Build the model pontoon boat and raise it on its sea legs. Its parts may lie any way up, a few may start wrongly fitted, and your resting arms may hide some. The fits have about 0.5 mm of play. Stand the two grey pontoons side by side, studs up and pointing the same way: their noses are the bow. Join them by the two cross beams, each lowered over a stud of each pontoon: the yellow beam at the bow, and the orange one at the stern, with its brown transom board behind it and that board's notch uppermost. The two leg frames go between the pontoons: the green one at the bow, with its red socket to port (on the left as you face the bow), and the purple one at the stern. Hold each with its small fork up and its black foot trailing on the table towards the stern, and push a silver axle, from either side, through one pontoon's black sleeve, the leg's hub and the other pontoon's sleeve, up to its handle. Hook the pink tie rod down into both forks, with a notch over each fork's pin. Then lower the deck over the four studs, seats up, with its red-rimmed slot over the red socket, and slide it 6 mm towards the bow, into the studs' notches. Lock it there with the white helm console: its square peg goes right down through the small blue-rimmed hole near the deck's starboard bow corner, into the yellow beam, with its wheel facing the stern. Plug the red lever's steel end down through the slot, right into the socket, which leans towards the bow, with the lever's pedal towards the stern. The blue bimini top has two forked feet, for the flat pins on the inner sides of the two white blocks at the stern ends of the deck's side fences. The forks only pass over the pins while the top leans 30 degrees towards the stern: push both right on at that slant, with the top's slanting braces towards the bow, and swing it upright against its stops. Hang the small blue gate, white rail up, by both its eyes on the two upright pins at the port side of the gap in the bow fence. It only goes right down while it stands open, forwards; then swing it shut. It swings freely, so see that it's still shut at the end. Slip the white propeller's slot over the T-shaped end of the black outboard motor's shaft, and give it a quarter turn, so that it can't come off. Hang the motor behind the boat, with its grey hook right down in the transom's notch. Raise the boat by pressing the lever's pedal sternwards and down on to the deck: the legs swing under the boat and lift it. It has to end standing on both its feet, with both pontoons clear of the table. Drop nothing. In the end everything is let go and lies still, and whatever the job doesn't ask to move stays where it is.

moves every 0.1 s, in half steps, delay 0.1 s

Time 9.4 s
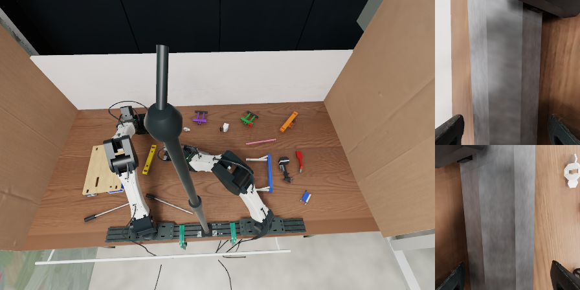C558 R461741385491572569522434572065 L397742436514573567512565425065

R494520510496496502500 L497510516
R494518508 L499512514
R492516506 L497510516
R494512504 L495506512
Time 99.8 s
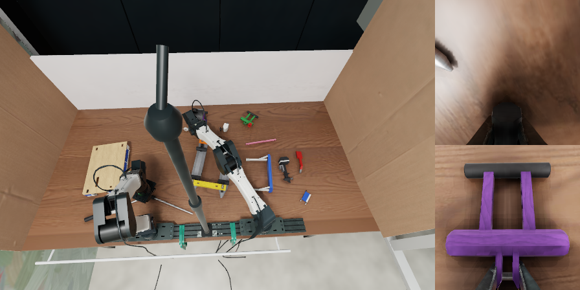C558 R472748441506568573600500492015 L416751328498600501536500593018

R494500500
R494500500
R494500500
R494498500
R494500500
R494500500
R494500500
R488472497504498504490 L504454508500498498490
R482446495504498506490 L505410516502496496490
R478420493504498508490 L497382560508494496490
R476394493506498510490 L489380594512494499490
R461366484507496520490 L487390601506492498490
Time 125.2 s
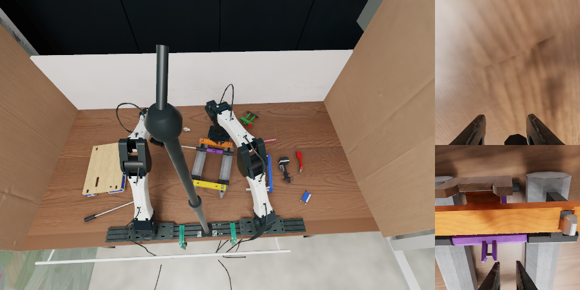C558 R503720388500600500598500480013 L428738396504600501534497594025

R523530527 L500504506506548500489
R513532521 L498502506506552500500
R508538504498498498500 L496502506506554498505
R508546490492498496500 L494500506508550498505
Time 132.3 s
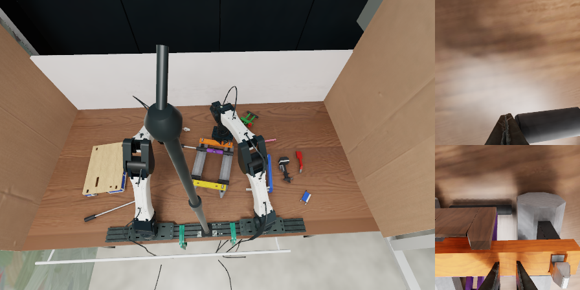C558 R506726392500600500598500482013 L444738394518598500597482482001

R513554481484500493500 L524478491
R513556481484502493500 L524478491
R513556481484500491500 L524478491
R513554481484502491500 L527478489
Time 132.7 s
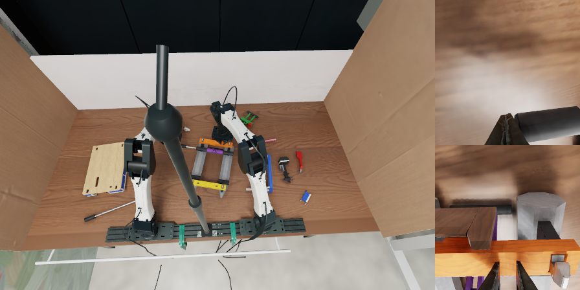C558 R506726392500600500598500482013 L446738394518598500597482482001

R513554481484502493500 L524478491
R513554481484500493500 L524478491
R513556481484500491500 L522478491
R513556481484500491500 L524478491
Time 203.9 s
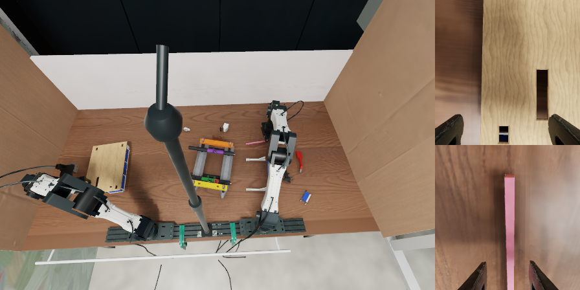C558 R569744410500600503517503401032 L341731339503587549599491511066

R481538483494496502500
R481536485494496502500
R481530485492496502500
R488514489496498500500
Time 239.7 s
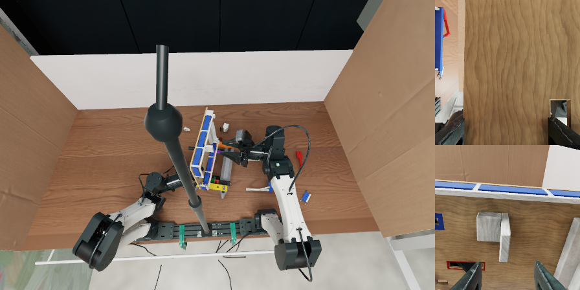C558 R503659345403513520520494598040 L487691336595491530489401505058

R494512496494494502500 L500478502510498496490
R496510496496496502500 L500478500510498496490
R496510496496496502500 L500478502510498496490
R496510496494496500500 L500478502510498496490
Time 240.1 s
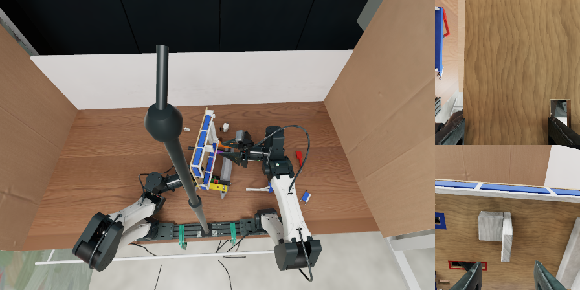C558 R503659344403513519519495598040 L487691336595491530489401505058

R496510496494496500500 L500478502510498496490
R496506496 L500478502510498496490
R496504496 L500478502510498496490
R496504496 L500480502510498496490
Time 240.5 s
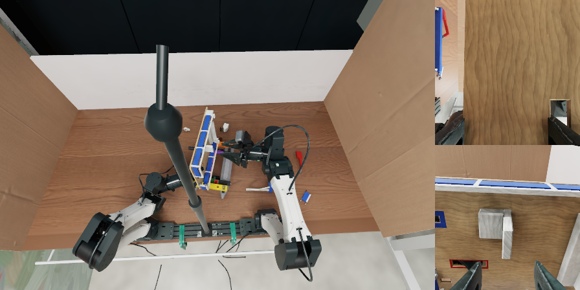C558 R503660344403513519519497598040 L487691336595491530489401504058

R496504496 L502482502508498498490
R496504496 L502488502506498498490
R496504496 L502490504
R496504498 L502490504
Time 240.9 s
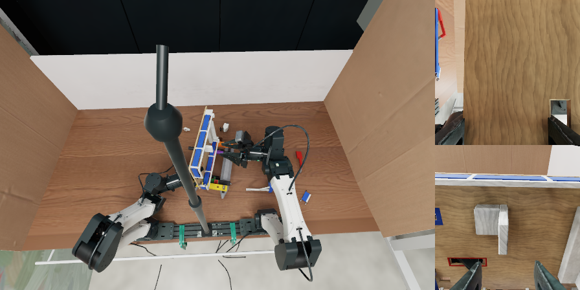C558 R503660344403513518518497598040 L487689336595489530488401501058

R498504498 L502492504
L502494506
L502494504
L502494504
R480516509492502502500 L502494504
R459530518484502501500 L502494504
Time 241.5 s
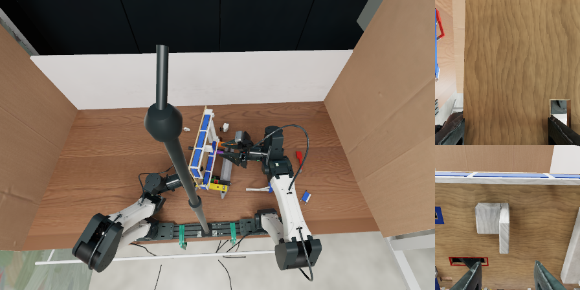C558 R502660344402512516516494599040 L487689336595489530488401501058

R449538522476506501500 L502494504
R453538526472510501500 L502494506
R469526523476512499500 L502494504
R475518521482512499500 L502494504
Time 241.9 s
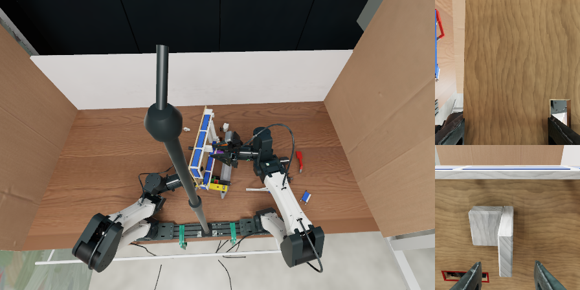C558 R494665345402512512513501599040 L487689336595489530488401501058

R475510521490512500500 L502494504
R475512519492510498500 L502494504
R481514519492510498500 L502494504
R493494518500512500500 L502494504
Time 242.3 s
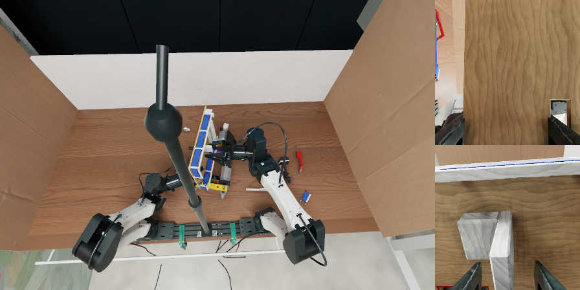C558 R489666346402513512513506599040 L487689336595488530488401501058

R505476514506512502500 L500494504
R507476512506510502500 L502494504
R506476508508508502500 L502496502
R506476508508508502500 L502496502
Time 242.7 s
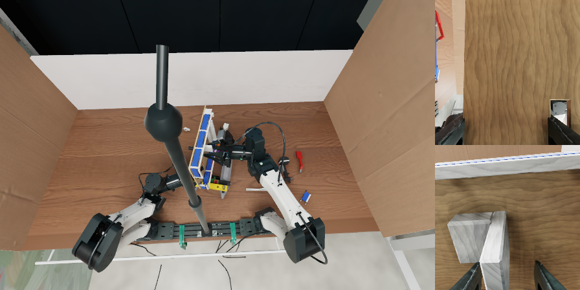C558 R488666347402513514515506599040 L487689336594488531488401500058

R506476508508508502500 L502496502
R506476508506508502500 L502496502
R506476508506508502500 L502496502
R506476508506508502500
R506476508508508502500
R506476508506508502500
R506476506506508502500
R506476506506506502500
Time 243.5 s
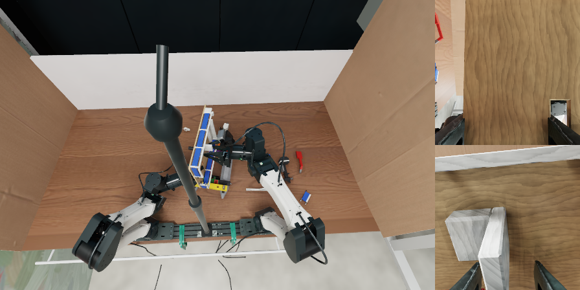C558 R488666347402513515516506599040 L487688337594488531487401500058

R506476506506506502500
R506476506506506502500
R506476506506506502500
R506476508506508502500
R506476508506508502500
R506476508506508502500
R506476506506506502500
R506476506506506502500
R506478506506506502500
R504480504506506502500
R504480504506506502500
R504480506506506502500
R504482506504504502500
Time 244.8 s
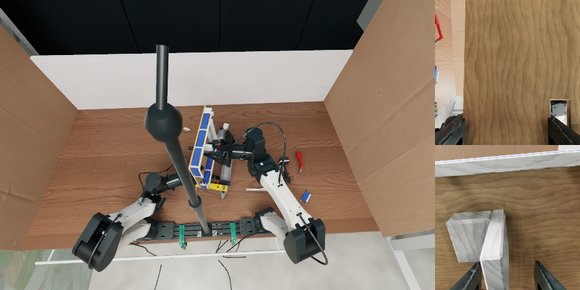C558 R489665347402513516517505598040 L487688337594488531487401500058

R504482504504504502500
R502474500508502500500
R500466494512502499500
R500456494516502499500
R500450494520502501500
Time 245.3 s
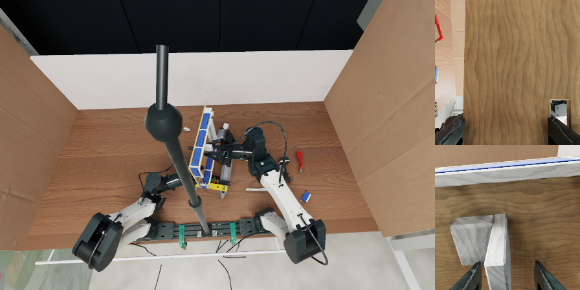C558 R489664346402514515516505599040 L487688337594488531487401500058

R502466498516502501500
R502484502508502500500
R502494502
R500494504
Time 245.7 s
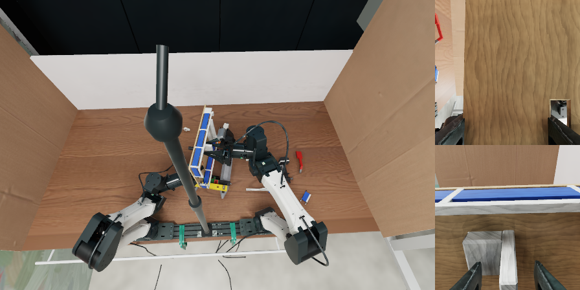C558 R489661346402513516516500599040 L487688337594488531487401500058

R500494504
R500494504
R502494504
R500494504
R500494502
R500494502
R500494502
R500494502
R502494502
R502494502
R500494502
R502494502
R500494502
R500494500
R500494502
R500494500
R500494500
R500494500
R500494500
R500494500
R502494500
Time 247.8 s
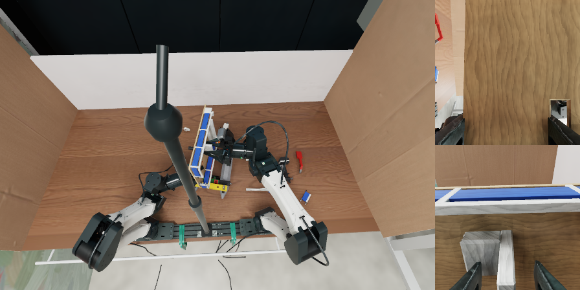C558 R488661346402514517517500599040 L487688337594488531487401500058

R502494500
R500494500
R502494500
R502494500502500500460
R500494500502500502460
R500494500502500502486
R502496500500500502492
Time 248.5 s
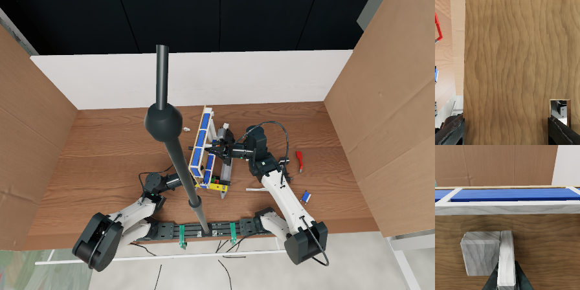C558 R488661346402513517517499599009 L487688337594488531487401500058

R502496500500500502493
R502496500500500502493
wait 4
R500498500
R500500500
L500502500500500500514
L500502500498500500508
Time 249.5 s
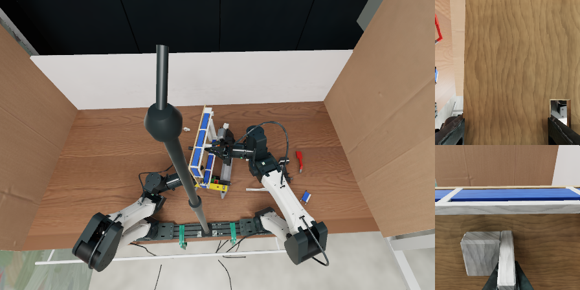C558 R488660346402513516516498599009 L487688337594488531487401499058

L500502500498500500506
R500506500 L500504500
R500506498 L500504500
R500506498 L500504500
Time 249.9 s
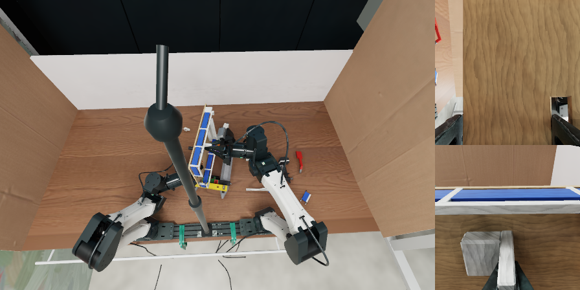C558 R488660346402512517517499598009 L487687337594487531487401497066

R500504498 L500504500
R500504498 L484512495492502502500
R500504498 L471520489490502504500
R500504498 L457524482492502502500
R500504498 L451530476490504502500
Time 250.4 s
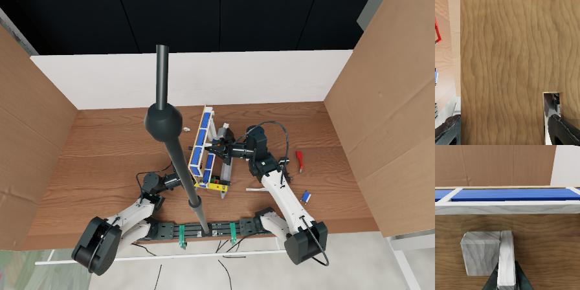C558 R488660347402512518518499598009 L485687336594487531487401497065

R500504498 L439532477490502504500
R500504498 L429528479492500504500
R500504498 L446526499492494506487
R500504498 L467524518490490506487
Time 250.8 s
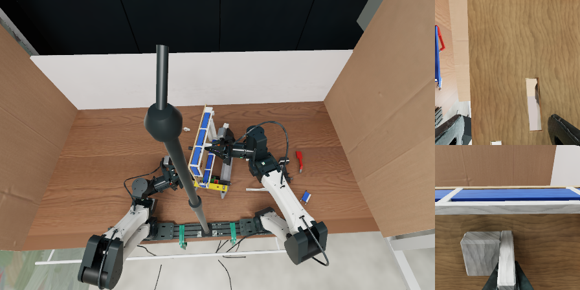C558 R488660347402512518518499598009 L474687336592486536488401493062

L478518535490486506494
L478506549498478506500
L467496564504468508500
L456496580505460512500
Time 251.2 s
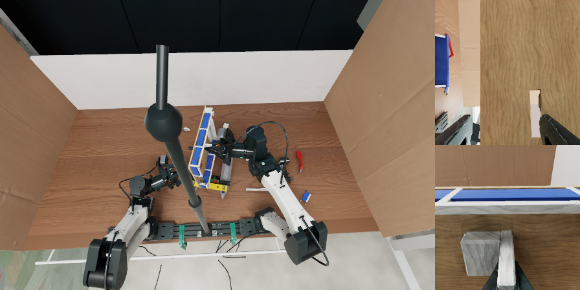C558 R488661347402513517518499598009 L470689341590491543492400496053

L459498570506462510500
R498508502498500490493 L452498572505460514500
R498518506497500482493 L444504577503456518500
R496502510505500486493 L451500564505464514500
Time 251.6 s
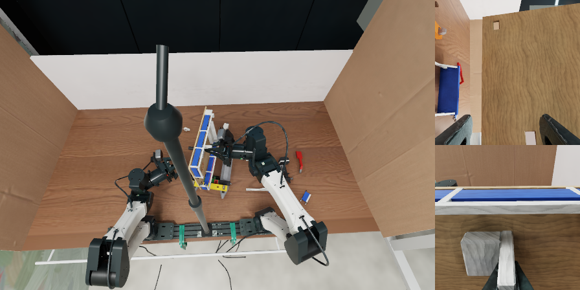C558 R489664346403518517518504598009 L465689350583496556498400496053

R491486518513500487493 L445500563507462518500
R489490515511500483493 L437510567501458522500
R489490514509500486492 L445506555501466518500
R489502517509498476492 L437504555503464522500
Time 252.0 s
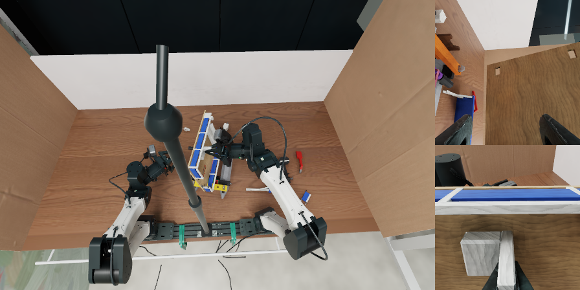C558 R488668347406528517518504598009 L458690359572503570509400496053

R489514519506498466492 L429510557499460526500
R489504519509496474492 L442508545499468520500
R491508524513496473492 L434508543501468524500
R491514522510496466492 L424516544495464528500
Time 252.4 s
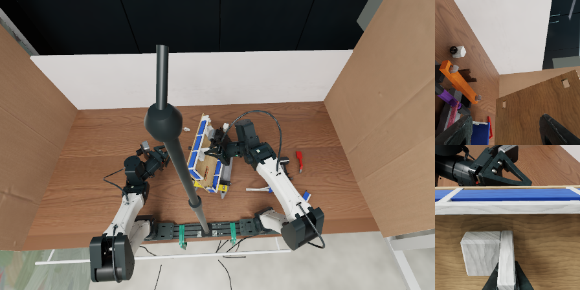C558 R488673348412545514519505598009 L450691366559511580520402499053

R487520521508496460492 L412518546492460534500
R487522525506496460492 L406516544492460538500
R489524527506496458492 L402516537492460542500
R489528529506498456492 L400518531490462544500
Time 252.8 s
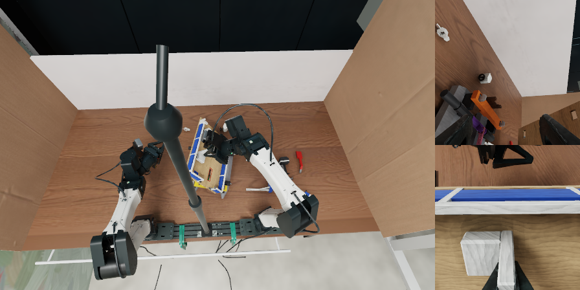C558 R487679349426567510517504599009 L437694372540526588536408511053

R488532531504498454492 L427512522492472532500
R488536533502500454492 L453506514497482520500
R490536536502500454492 L474506507498490510500
R490538534502500452492 L480508505498492504500
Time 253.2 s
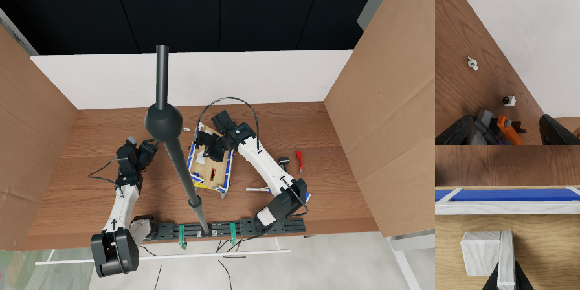C558 R485686352443582506515503599009 L430695374528532591546413516053

R492538532502502452492 L484506505498492502500
R492538532502502452492 L484506503498494502500
R494540534500502450493 L486506503498494500500
R492542534500504450492 L486506503
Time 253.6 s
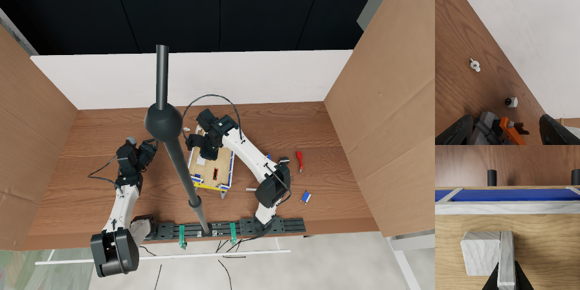C558 R484693354467594502514503599009 L430695374527532591548414517053

R492550534500504450492 L486506503498494500500
R494550532502506454492 L486506503496494500500
R499538528504506464492 L486506503498494500500
R501532522505506478493 L486506503
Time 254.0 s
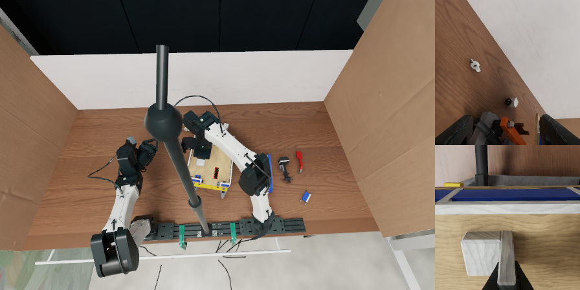C558 R482701357491600498513503599009 L430695374527532591548414517053

R501526516507506488492 L488506503
R502526508504506492492 L488506503
R504532504502504492492 L488506503
R506528498500504490492 L488506503
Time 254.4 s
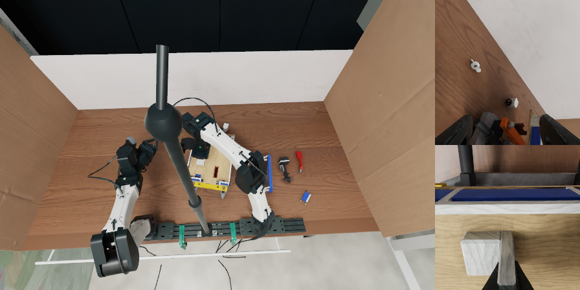C558 R482705359496600500514501599009 L430695374526532591548414517053

R504524500500504492492 L488506503
R502522500502504494492 L488506503
R502524500502504494492 L492504502
R506518498500504492492 L496502500
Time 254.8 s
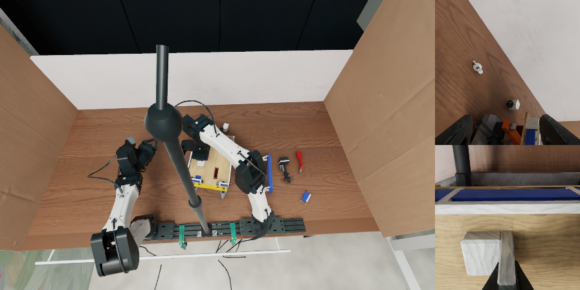C558 R482709359497600499514501599009 L428696375525533591548414518053

R506508498502504494492
R504504500502504494492
R504504500502504494492
R504502500
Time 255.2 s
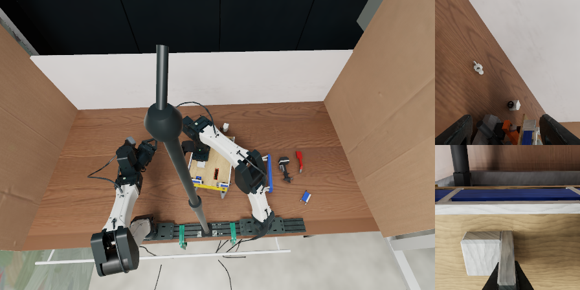C558 R482710359498600499514501599009 L428696375525533591548414518053

R504502500
R504502500
R502502500
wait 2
R504502500
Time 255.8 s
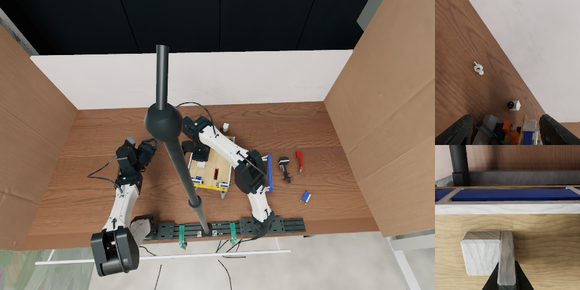C558 R482710359499600500515500599009 L428696375524533591548414518053

R504502500
hold
hold
hold
hold
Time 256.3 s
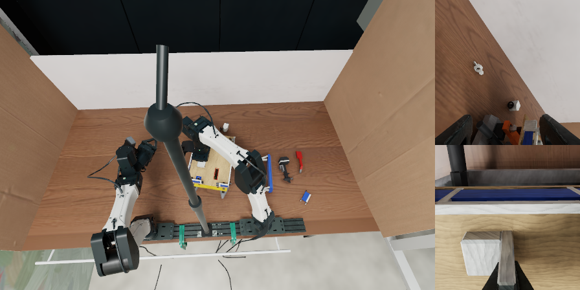C558 R482710359499600501516499599009 L428696375524533591547414519053

R502512500
R502520502
R502524500
R502520500
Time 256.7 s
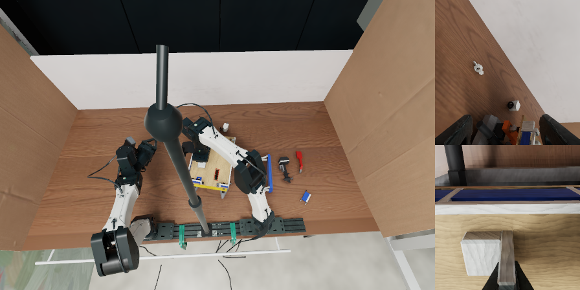C558 R483712359500600500516500599009 L428696375524533591547414519053

R502518500
R502518500500500498492
R502516502
R500510502
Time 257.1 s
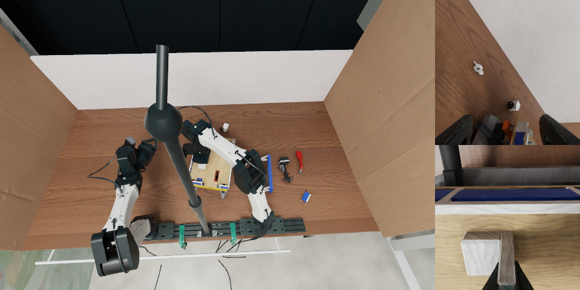C558 R483715359501600500516500599009 L428696375524533591547414519053

R500508500
R500504500
R500504500
hold
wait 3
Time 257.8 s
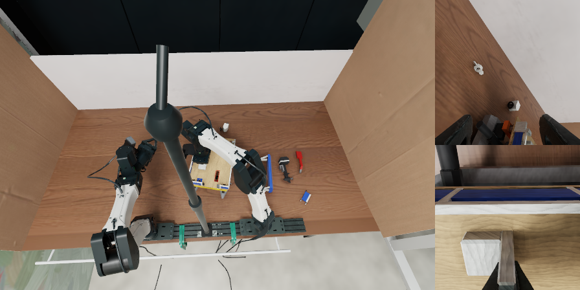C558 R483716359502600500516500599009 L428696375524533591547414519053

hold
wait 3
R500508502496498502492
R498514502492498502492
R498516502492496502492
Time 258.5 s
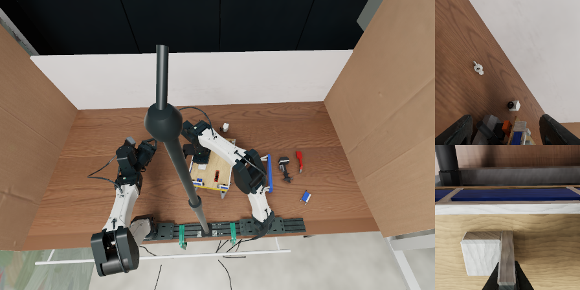C558 R483716359501600500516499599009 L428696375524533591547414519053

R498514502494496504492
R498510502498496508492
R502514500496498508492
R504514498496500508492
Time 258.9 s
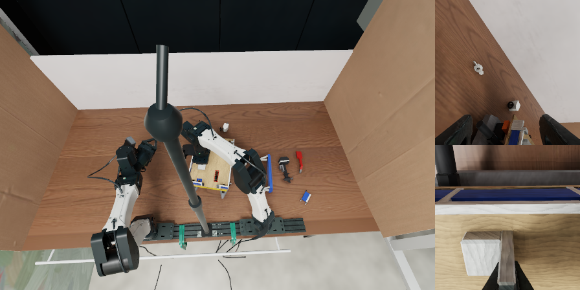C558 R482718360501600500515500599009 L428696375524533591547414519053

R502508502498498510492
R502500500498498508492
R502494500498498508492
R502494500498498506492
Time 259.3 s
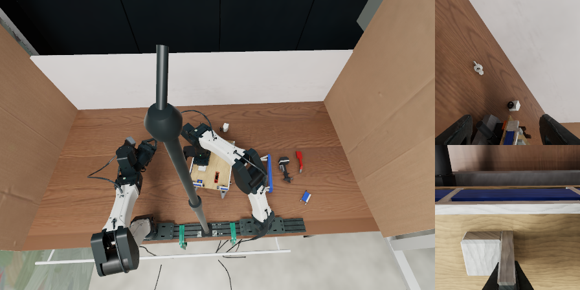C558 R483721360500600500515500599009 L428696375524533591547414519053

R502494500498498506492
R502494500498498506492
R502494500498498506492
R502494500498498506492
R502494500498498506492
R502494500498498506492
R500496500
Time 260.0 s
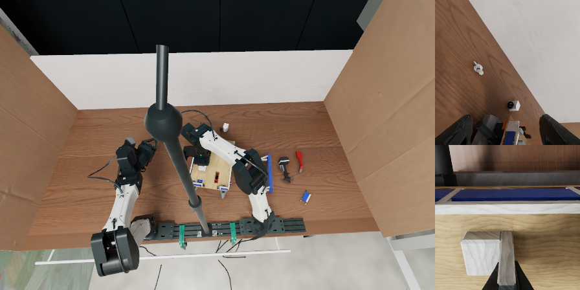C558 R483720359499600500515500599009 L428696375524533591547414519053

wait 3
R500500500498500502492
R500500500500500500492
R500502500500500500514
R500502500500500500512
R500502500500500498508
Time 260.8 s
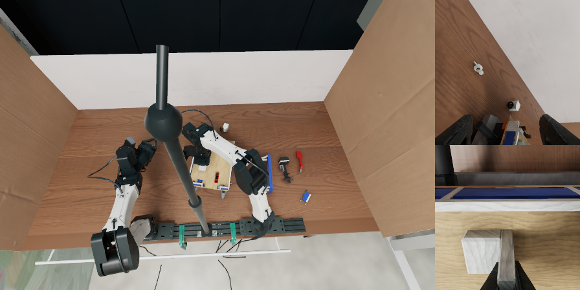C558 R483720360497600500514500599015 L428696375524533591547414519053

hold
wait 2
R494500490
R491500480
R493500480
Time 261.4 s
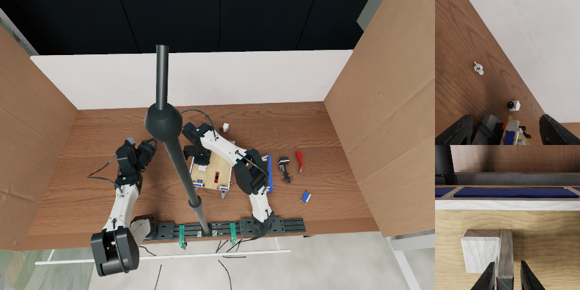C558 R483720360497600500514500599020 L428696375524533591547414519053

R493500476
R493500476
R495502482
R495502478
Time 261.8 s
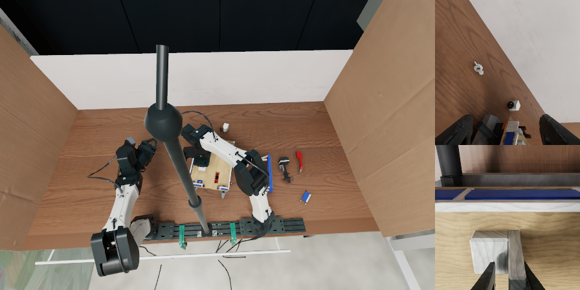C558 R482720358497600500514500599020 L428696375524533591547414519053

R493502474
R493504476
R497504484
R501504488
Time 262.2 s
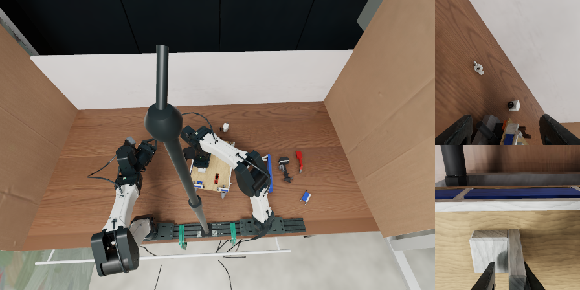C558 R482720357498600501515499599020 L428696375524533591547414519053

R499504488
R499504488
R499504488
R499504488
R499504488
R499504488
R499504488
R499504488
R498504490
R496504490
R496504492
